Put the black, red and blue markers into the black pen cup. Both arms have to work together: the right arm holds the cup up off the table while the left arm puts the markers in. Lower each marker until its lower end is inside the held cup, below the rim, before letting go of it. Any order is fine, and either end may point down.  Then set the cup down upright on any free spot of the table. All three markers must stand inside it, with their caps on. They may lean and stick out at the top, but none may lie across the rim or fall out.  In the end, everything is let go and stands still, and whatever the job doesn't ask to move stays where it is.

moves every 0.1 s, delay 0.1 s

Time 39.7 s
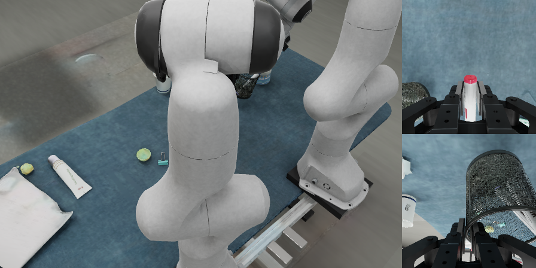C547 R543699521435568466552508415007e594573457 L532686477525597500435517426014e509573372

L514466524493490485490
L514470524493489485490
L514475524493489485490
L513475524494489484490
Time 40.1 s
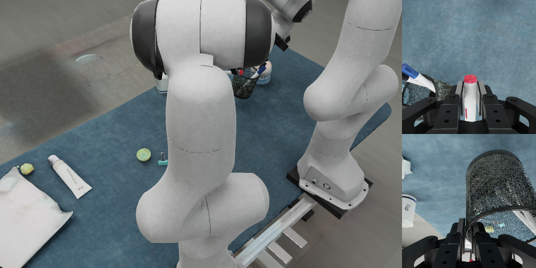C547 R543699521435568466552508415007e594573457 L538672488548587497455522413014e506576378

L514478525494490484490
L514480526494490485490
L514484525493489485490
L513485524493489484490
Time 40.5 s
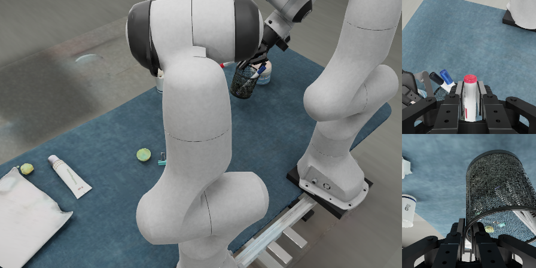C547 R543699521435568466552508415007e594573457 L543665499567575499475521405014e503580385

L511488520494489484490
L510490519494489485490
L510492517494489485490
L510493516494490485490
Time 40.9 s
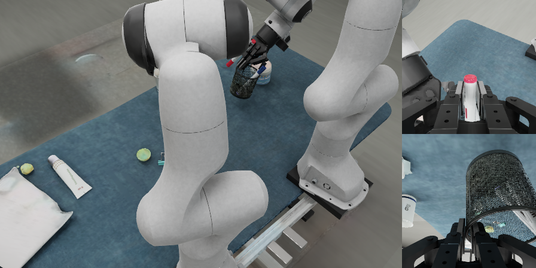C547 R543699521435568466552508415007e594573457 L547662505579561504493516401014e501583390

L505496509497494491490
L504496507497494491490
L506494509496492489490
L504497508497493490490
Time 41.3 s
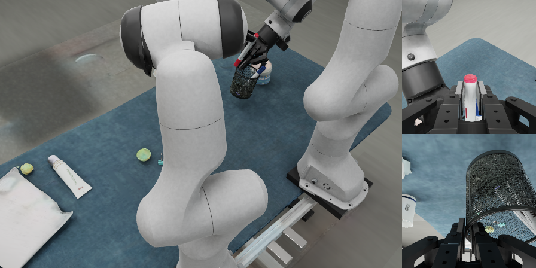C547 R543699521435568466552508415007e594573457 L549660509587548510506509401014e499584392

L503500506498494492490
L505496506497493491490
L505497506496492490490
L503499507497494492490
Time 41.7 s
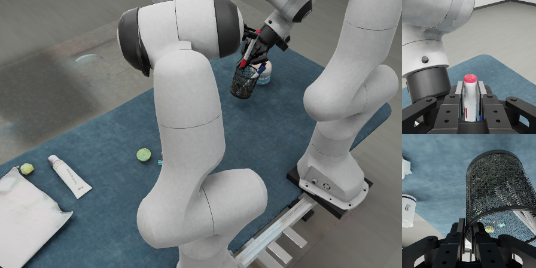C547 R543699521435568466552508415007e594573457 L550660512591538516516502401014e498586393

L503498508498495493490
L503497505499497496490
L502498502
hold
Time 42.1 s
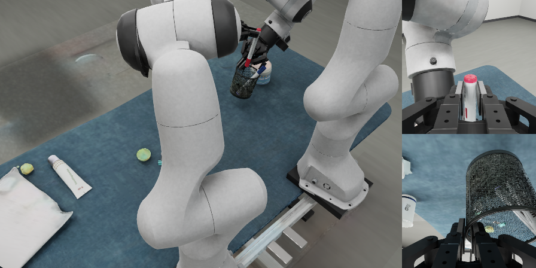C547 R543699521435568466552508415007e594573457 L551660514592533519521499402014e497586394

hold
hold
hold
hold
hold
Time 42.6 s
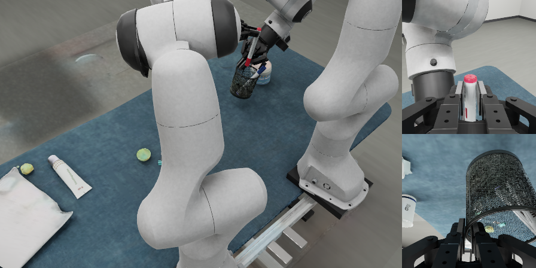C547 R543699521435568466552508415007e594573457 L551660514592533520521499402014e497587394

hold
L498507500
L496515500
L493526499
L491531500501500499490
L490533499
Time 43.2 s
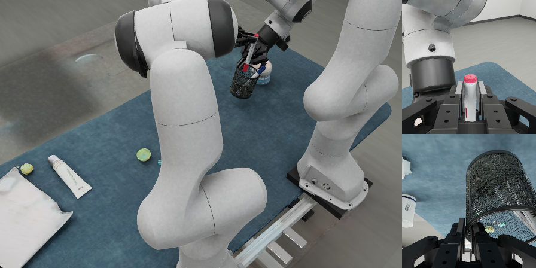C547 R543699521435568466552508415007e594573457 L548669513592533520521500402014e495589397

L491532500
L492527500
L494523500
L495516500
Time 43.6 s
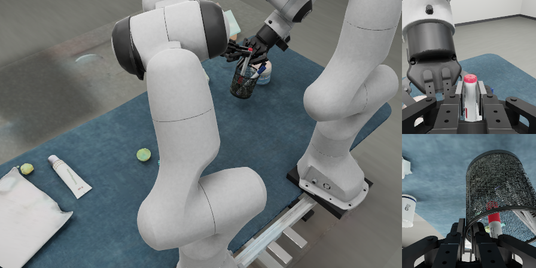C547 R543699521435568466552508415007e594573457 L545680513592532520521500402014e493593401

L496513501
L497508501
L498505501
L499503501501501500517
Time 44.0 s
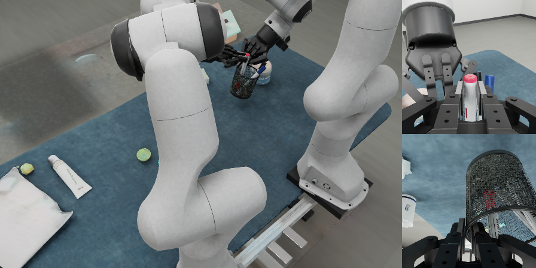C547 R543699521435568466552508415007e594573457 L544684512592532520521500402014e492595402

L500502501501501500517
L499502501500501500517
L499502500499500500509
L495500499
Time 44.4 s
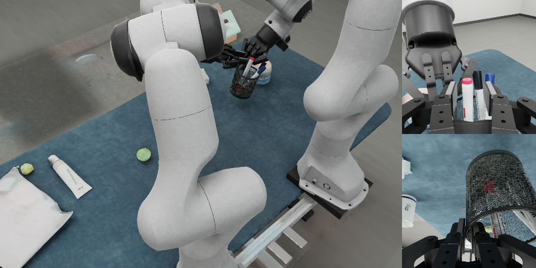C547 R543699521435568466552508415007e594573457 L544684513593532520521501402031e491595402

L490498498
R496503499501501499494 L481494496
R491507498501501497494 L475490494
R488514497502501493494 L472487492500501500509
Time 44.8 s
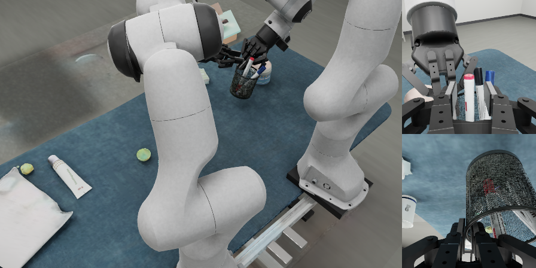C547 R542701520436569467552508415007e594573456 L537682512592532521521501402031e490594401

R489517498502500490494 L474486492500501500509
R494520499502500488494 L478484494500500500540
R496520500502500489494 L481483495499500500540
R498520501502500492494 L485483495499500500540
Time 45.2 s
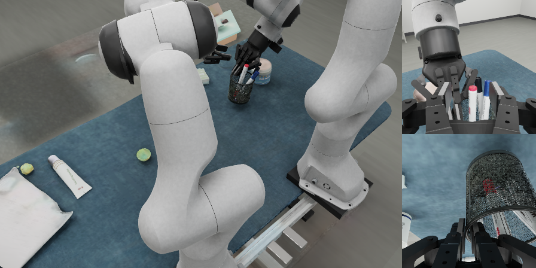C547 R538708519447579470552502415007e590574457 L527675509593532520521501402051e487591397

R499519500501500494494 L486484495500501500534
R501516501 L488486496500500500525
R500512502 L489487497499500500517
R498508502 L491489498499500500508
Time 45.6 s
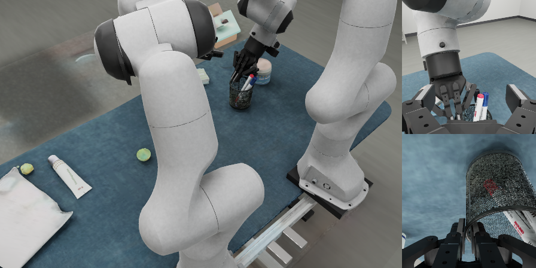C547 R538714519451582470552500415007e588575459 L522669508593531521521501402085e487589394

R499507501 L492490497
R499505501 L492492498
R499503501 L493492497
R499502501501500501520 L494493498
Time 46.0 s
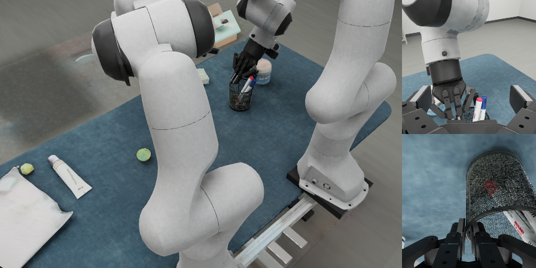C547 R538715519451582470552500415007e587576461 L519665507593531520521501402085e486588393

R499502501501500501520 L494494498
R500502501500500500517 L496497499
R500502500500500500509
R503496502
